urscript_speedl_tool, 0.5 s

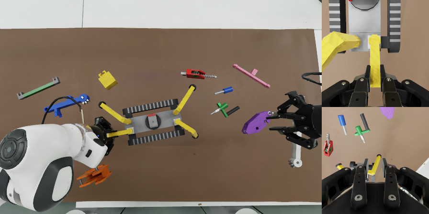R 334 487 9, -33 94 -3, 23 5 -97, 31. L -175 633 -32, 27 96 3, 18 -2 -98, 17. Camera 748, 0 99 11, 100 0 0

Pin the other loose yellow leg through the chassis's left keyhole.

speedl(in_tool([0.000, 0.000, 0.000, 0.00, 0.00, 0.00]), a=5) # right
rq_move(166) # right
speedl(in_tool([-0.006, -0.001, 0.014, -0.03, 0.02, 0.01]), a=5) # left
rq_move(254) # left
